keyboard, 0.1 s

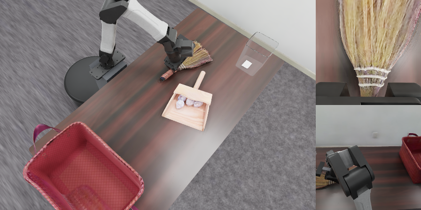R 79 946 674, 25 94 24, 72 -1 -70, 16. Camera 959, 0 89 45, 100 -1 0

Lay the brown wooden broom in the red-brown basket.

> d3 r21 i1 q1 l3 x16
